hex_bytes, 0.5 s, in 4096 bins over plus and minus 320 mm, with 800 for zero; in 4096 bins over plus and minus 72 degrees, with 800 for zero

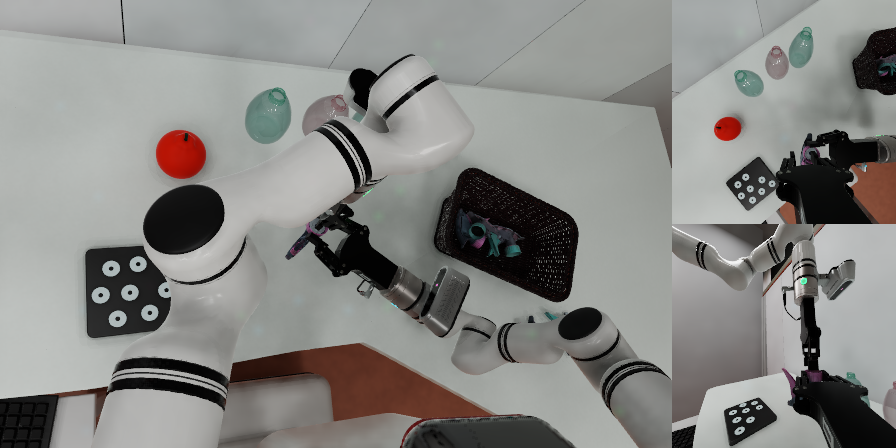R 219 681 196, -87 -11 48, 49 0 87, 31. L 195 657 210, 1 100 -1, 87 -1 -49, 33. Camera 861, 32 91 28, 94 -34 0

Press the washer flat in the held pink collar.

7FF802800800800800FFF8037FE8528008008007B3
